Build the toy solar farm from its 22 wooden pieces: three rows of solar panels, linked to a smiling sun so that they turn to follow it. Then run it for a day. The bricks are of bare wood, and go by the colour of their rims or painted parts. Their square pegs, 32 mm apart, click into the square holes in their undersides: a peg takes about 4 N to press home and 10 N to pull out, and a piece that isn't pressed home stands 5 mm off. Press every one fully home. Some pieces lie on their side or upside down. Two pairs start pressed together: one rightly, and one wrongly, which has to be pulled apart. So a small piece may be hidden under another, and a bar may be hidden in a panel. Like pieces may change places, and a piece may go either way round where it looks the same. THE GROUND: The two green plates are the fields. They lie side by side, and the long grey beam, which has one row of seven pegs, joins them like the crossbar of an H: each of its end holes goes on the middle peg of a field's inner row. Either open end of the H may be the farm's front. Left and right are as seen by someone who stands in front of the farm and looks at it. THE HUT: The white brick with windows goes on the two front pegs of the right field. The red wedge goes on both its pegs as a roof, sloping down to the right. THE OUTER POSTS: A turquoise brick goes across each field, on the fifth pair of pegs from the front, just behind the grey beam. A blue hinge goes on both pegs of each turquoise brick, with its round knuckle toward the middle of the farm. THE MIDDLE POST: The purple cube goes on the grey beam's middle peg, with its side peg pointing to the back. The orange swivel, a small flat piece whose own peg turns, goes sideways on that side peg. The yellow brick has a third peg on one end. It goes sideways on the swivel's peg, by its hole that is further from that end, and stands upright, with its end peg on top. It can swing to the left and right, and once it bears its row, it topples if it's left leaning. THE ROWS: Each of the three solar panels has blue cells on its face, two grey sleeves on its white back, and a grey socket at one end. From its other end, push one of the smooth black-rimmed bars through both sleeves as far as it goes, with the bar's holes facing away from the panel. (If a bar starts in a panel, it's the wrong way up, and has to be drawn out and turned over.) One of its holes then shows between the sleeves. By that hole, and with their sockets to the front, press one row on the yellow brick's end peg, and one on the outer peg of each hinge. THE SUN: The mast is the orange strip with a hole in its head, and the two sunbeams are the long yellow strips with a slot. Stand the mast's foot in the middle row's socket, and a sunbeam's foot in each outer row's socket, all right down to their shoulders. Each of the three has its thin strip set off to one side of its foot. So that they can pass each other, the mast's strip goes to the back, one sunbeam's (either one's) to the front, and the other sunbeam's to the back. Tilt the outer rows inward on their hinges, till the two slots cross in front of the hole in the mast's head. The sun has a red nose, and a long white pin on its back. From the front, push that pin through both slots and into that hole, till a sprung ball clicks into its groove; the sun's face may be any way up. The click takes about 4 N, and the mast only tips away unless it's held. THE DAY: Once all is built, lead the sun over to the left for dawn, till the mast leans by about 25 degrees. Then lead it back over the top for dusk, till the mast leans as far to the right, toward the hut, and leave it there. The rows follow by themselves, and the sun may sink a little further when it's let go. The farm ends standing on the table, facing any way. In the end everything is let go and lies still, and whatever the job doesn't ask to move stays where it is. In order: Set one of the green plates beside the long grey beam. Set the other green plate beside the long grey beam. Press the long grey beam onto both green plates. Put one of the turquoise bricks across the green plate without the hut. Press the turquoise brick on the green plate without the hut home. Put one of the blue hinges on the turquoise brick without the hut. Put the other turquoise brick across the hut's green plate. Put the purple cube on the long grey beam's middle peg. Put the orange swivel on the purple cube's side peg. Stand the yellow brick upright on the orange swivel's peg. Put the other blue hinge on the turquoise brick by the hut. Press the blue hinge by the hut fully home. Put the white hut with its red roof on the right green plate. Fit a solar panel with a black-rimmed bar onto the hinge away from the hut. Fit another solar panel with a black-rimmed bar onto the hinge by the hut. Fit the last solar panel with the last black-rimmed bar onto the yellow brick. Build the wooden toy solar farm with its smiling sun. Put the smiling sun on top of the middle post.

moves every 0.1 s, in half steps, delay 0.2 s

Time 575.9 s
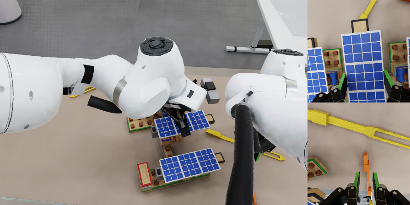C551 R578670333497596472599500490031e559559243 L523657355525597508523502403072e417558282

L498506498
L498506498
L498506498
L498506498
L498506498
L496498496
L496490496
L496490496
L500492500
L502492502
L502492502
L502492502
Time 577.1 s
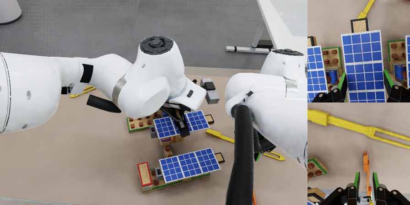C551 R578670333497596472599500490031e559559243 L522657355524597507523502403072e416558281

L502492502
L502494502
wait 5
L500502500
L500504500
L500508500
L498508500
L498508502
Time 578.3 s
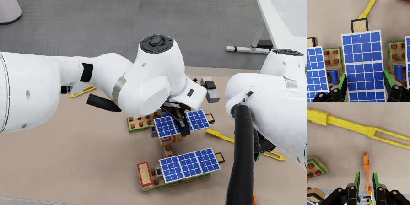C551 R578670333497596472599500490031e559559243 L523656355524597508523502403072e416558281

L500504500
L502504498
L504504498
L506502499
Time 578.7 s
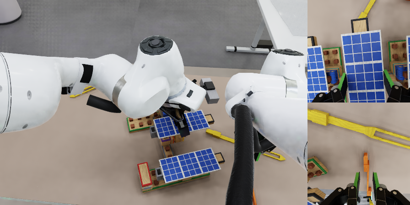C551 R578670333497596472599500490031e559559243 L523657355524597508523502403072e416558281

L504502504
L502504504
L498504504
L496502502
L496502498
L498502496
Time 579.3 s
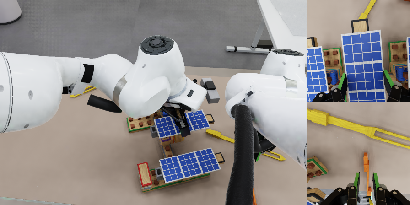C551 R578670333497596472599500490031e559559243 L523657355524597508523502403072e417558282

L500504496
L502504498
L502506500
L502510500
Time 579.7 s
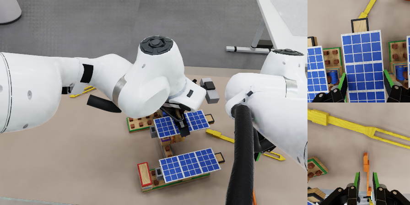C551 R578670333497596472599500490031e559559243 L523657355524597508523502403072e416558282

L502510500
L500508498
L500508498
L500508498
L500508498
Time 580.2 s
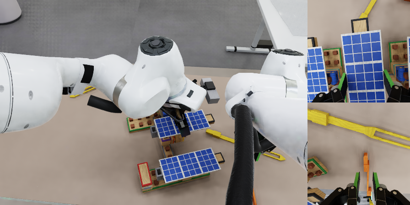C551 R578670333497596472599500490031e559559243 L523657355524597508523502403072e417558282

L500508498
L500508498
L498506498
L498506498
L498506498
L498506498
L498506498
L498506498
L498498498
L498488496
L498490496
L498490500
L500494502
L502492502
L502492502
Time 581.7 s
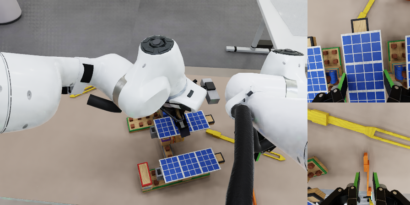C551 R578670333497596472599500490031e559559243 L523657354524597507523502403072e416558281

L502492504
L500494502
hold
hold
hold
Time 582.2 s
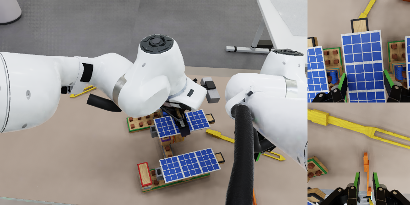C551 R578670333497596472599500490031e559559243 L523656355524597508523502403072e416558281

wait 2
L500500500
hold
L500504500
L500508500
L500508500
L498508502
L500504500
L504504498
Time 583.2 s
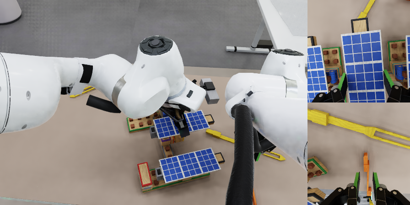C551 R578670333497596472599500490031e559559243 L522657355524597508523502403072e416558281

L506504497
L508502501
L507502505
L503504506
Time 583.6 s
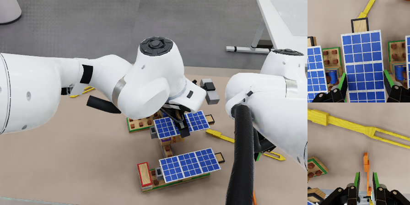C551 R578670333497596472599500490031e559559243 L523657354524597508523502403072e416558281

L498504502
L494502503
L494502499
L496504496
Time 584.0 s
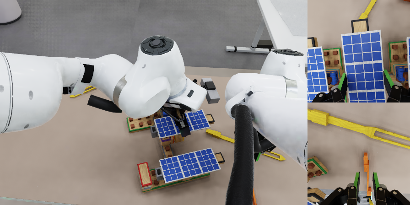C551 R578670333497596472599500490031e559559243 L523657355524597508523502403072e417558282

L500504496
L504504498
L504506500
L504510500
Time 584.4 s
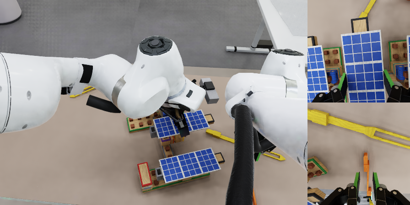C551 R578670333497596472599500490031e559559243 L522657355524597508523502403072e416558281

L504510500
L502508500
L500508498
L500508498
L500508498
L500506498
L498506498
L498506498
L498506498
L498506498
L498506498
L498506498
L498506498
L498498498
L498490496
L498490496
L500490498
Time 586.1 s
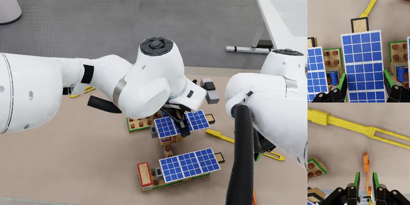C551 R577670333497596472599500490031e559559243 L523657355524597508523502403072e417558282

L502494502
L502494502
L502494502
L502492502
L502494502
L500496502
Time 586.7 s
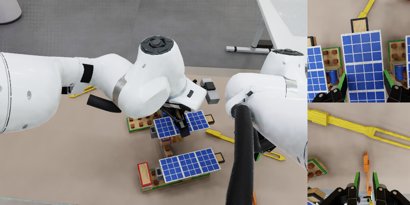C551 R577670333497596472599500490031e559559243 L523657355524597508523502403072e416558281

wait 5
L500500500
L500502500
L500506500
L498508498
L496508498
L500506498
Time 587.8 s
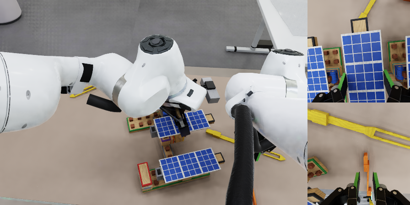C551 R577670333497596472599500490031e559559243 L522657355524597508523502403072e416558281

L504504496
L506504497
L508504501
L507504505
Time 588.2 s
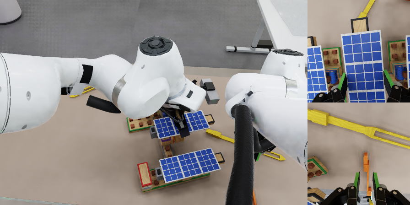C551 R577670333497596472599500490031e559559243 L523657354524597508523502403072e416558281

L503504506
L496504502
L492504501
L492504499
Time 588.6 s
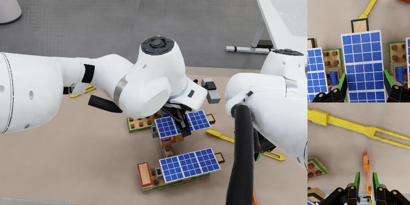C551 R577670333497596472599500490031e559559243 L523657355524597508523502403072e417558282

L493504495
L500504496
L504500500
L504504502
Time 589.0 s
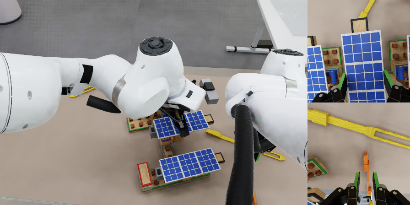C551 R577670333497596472599500490031e559559243 L522657355524597508523502403072e416558282

L504506502
L504506502
L502502500
hold
hold
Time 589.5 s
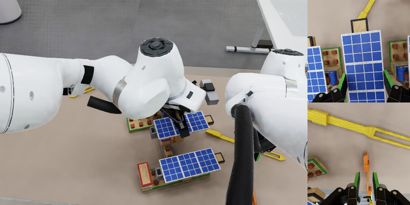C551 R577670333497596472599500490031e559559243 L523658355524597508523502403072e417558282

L502506500
L500510500
L500512500
L500512500
L498514498
L498514498
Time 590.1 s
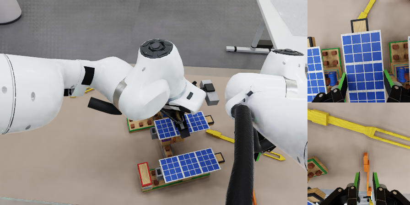C551 R577670333497596472599500490031e559559243 L523659355524597508523502403072e417558282

L498510498
L498508498
L498504498
L500502500
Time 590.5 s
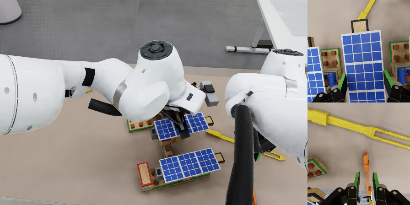C551 R577670333497596472599500490031e559559243 L523660355525597508523502403072e417558282

L498502500500500500516
L498502500500500500516
L498502500500500500516
L500500500500500500511
hold
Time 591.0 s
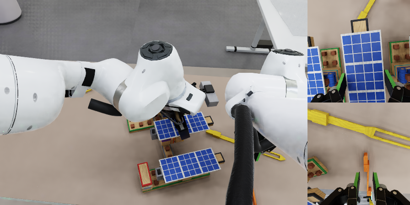C551 R577670333497596472599500490031e559559243 L523660355524597508523502403081e417558282

hold
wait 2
R501526492 L498494498
R500552484500500502500 L498488498
R501558486 L494474497
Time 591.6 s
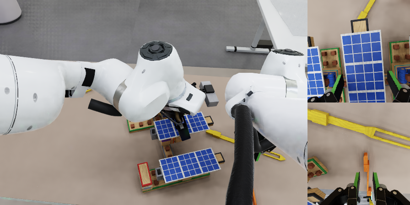C551 R577671332497596472599500490031e559559244 L523660355524597508523502403088e417558282

R501540492 L490466497
R500520498 L485454495
R500518496 L485450495
R500514498 L492470497
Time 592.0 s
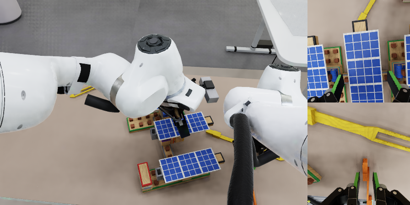C551 R577680330497596472599500490031e560558245 L522654354525597508523502403088e415557280

R500508500 L496494498
R500504500500500500492 L500508500
R500504500500500500492
R500504500500500500472
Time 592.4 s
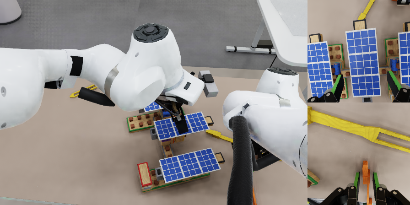C551 R577682329497596472599500490029e560558246 L520649354524597508523502403088e412556278

R502502502502500500478
R502502502502500500481
R502502500500500500486
R500494500500500500486
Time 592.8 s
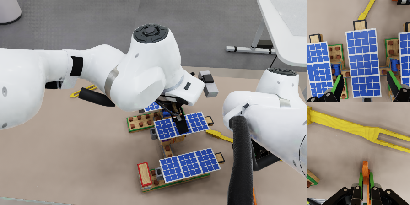C551 R577682329496596472599501490014e560558246 L520649354524597508523502403088e412556278

R500486500500500500486
R500472498
R500464498
R500468498
R500476498
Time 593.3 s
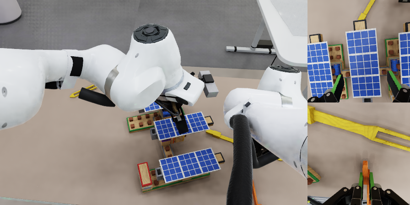C551 R577679329496596472599501490014e560558244 L520649354524597508523502403088e412556278

R500480498
R498480500e503498490
R498480500e503498490
R500482498
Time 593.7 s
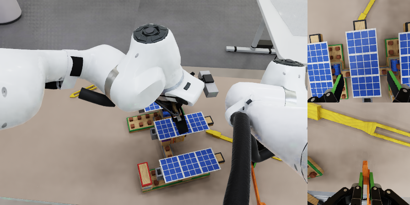C551 R577674329496596472599501490014e558559242 L520649354524597508523502403088e412556278

R500482498
R502488498
R500492498
R500496498
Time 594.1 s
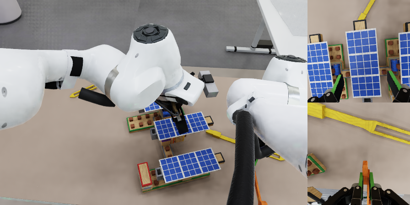C551 R577671329496596472599501490014e558559241 L520649354524597508523502403088e412556278

hold
R502496498
R502496498
hold
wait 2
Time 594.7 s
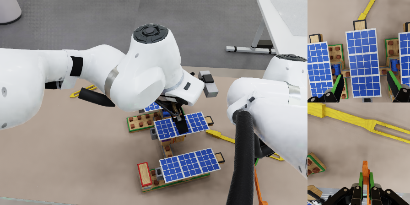C551 R577671329496596472599501490014e558559240 L520649354524597508523502403088e412556278

hold
R492472505509500507490 L484492500491488493460
R483444508516502514490 L470484499482476486460
R478428504518506520490 L458480500478474482460
R480436500514506519490 L463482496478476482460
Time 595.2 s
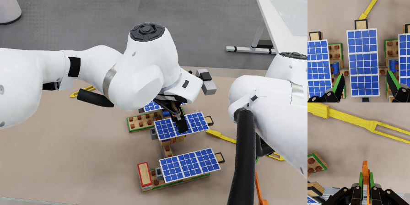C551 R577667330493597476599504490014e557559238 L518648354527596505530497405081e411555278

R484440506512506521490 L467484493478476482460
R481436506512506521490 L465482496478474482468
R475436509512506521490 L463482496478474482478
R471440507510506519490 L465482496478476482487
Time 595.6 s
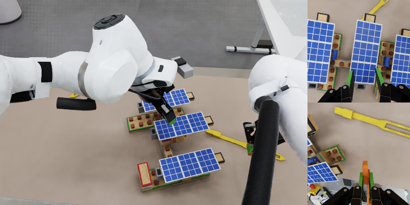C551 R572653331478597487597520487014e555561228 L510644354540592497546477414042e404553274

R457454514506508519490e517494486 L465482496480476482500
R450462519504510520490e521492492 L465480496480474482500
R438476524504508520490 L465482496478474482500
R438482526504508520490 L466482497478474482500
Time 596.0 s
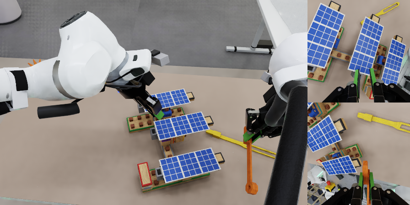C551 R565641334464593495592535483014e556562224 L503640353553585492558458430025e397551269

R437490529502510520490 L466482497478474482500
R437494529500510518490 L465480496478474482500
R435498529500510518490 L465480494478476480500
R435498529500512518490 L465482496480476482500
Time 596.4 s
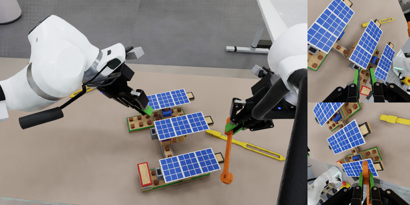C551 R552637338451587499585548479014e559560224 L495636353565576492563440451025e390551265

R435502531498512516490 L477494494484482486500
R435504529495512515490e524486522 L491504493489486491500
R433502531493512515490e527484525 L502506500493494495500
R437502529493512515490
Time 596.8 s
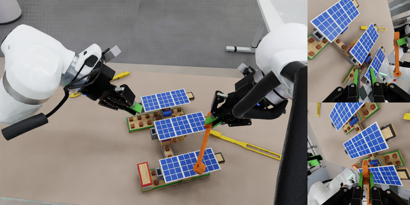C551 R538636344440580502577558472014e561559226 L489634352574567493562428470025e384551260

R437504529493512515490 L502496502
R437504531493512513490
R435506531493512511490
R435506531493512511490
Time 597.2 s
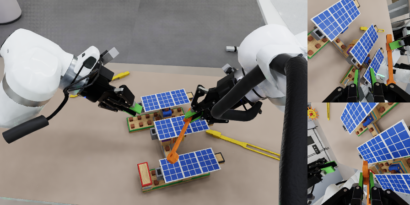C551 R524636349432574504567564463014e566556231 L489634352575565494562426472025e384551260

R464506520495508507490
R470508517495508507490
R468508519495508507490
R458510520495508507490
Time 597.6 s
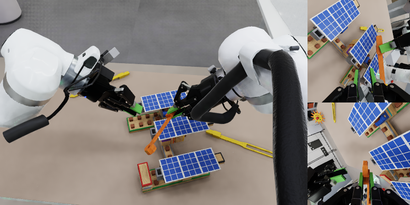C551 R513637353428570505561566456014e568555236 L489634352575565493561426472025e384551260

R477506512496506502490
R487508509
R485512510496504502490e518494522
R481514512496506502490e523494526
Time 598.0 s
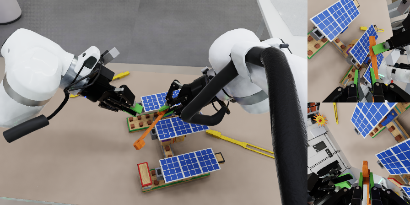C551 R507638355427568506557566452014e570554240 L489634352575565493561426472025e384551260

R485510512
R489508507498502502490
R486508505
R489510509498504502490
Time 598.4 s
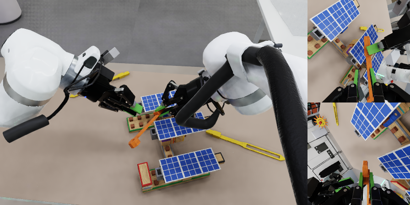C551 R504640357426567507555566449014e573553244 L489634352575565493561426472025e384551260

R489510509
R492506505
R498502504
R500500504
